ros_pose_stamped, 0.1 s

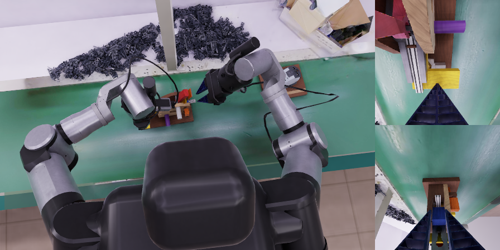R 389 -90 114, -2 50 -87, -100 -5 0, 27. L 345 130 71, 0 2 -100, -100 -7 0, 0. Camera 82 -11 1159, 20 -2 -98, -11 -99 0
right_pose: {position: {x: 0.3888, y: -0.0899, z: 0.1140}, orientation: {x: -0.700, y: 0.666, z: 0.187, w: 0.179}}
right_gripper: {position: 0.0265}
left_pose: {position: {x: 0.3450, y: 0.1295, z: 0.0707}, orientation: {x: -0.730, y: 0.683, z: 0.008, w: 0.005}}
left_gripper: {position: 0.0000}

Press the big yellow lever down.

right_pose: {position: {x: 0.3879, y: -0.0879, z: 0.1131}, orientation: {x: -0.701, y: 0.665, z: 0.186, w: 0.177}}
right_gripper: {position: 0.0261}
left_pose: {position: {x: 0.3430, y: 0.1294, z: 0.0600}, orientation: {x: -0.730, y: 0.683, z: 0.010, w: 0.005}}
